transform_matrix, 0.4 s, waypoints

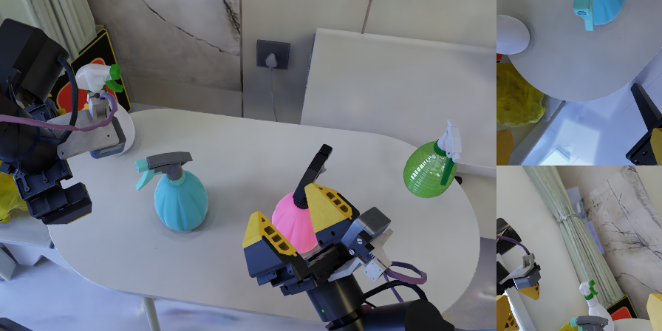R 162 -51 309, 77 51 38, 64 -64 -42, 92. L 220 241 262, 27 -5 -96, -85 -49 -21, 92. Camera -107 -22 819, 53 3 -85, 6 -100 0
right matrix: -0.028 0.639 0.769 0.162 -0.566 -0.644 0.515 -0.051 0.824 -0.420 0.380 0.309; gripper: 0.092
left matrix: 0.458 -0.848 0.267 0.220 -0.872 -0.487 -0.050 0.241 0.173 -0.210 -0.962 0.262; gripper: 0.092

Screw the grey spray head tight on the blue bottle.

right matrix: -0.031 0.662 0.749 0.157 -0.504 -0.658 0.560 -0.046 0.863 -0.360 0.354 0.300; gripper: 0.093
left matrix: 0.449 -0.834 0.320 0.228 -0.861 -0.500 -0.096 0.236 0.240 -0.233 -0.942 0.272; gripper: 0.093
